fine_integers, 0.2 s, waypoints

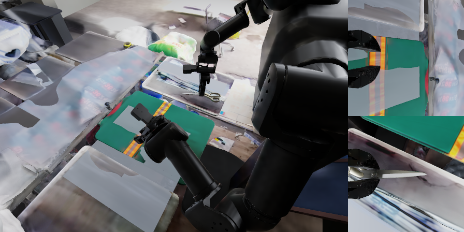R 253 -296 41, 2 1 -100, 33 -94 -1, 20. L 439 145 106, 64 -10 -76, -14 -99 1, 31. Camera 146 478 799, 21 -57 -79, -94 -35 1
25256,-29587,4075,-30880,-5200,-295,2010,43880,14524,10594,28905,-2040,10573,3142

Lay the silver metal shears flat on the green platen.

28269,-26415,4078,-30993,-4408,-297,0,43864,14508,10583,28892,-2047,10554,3162
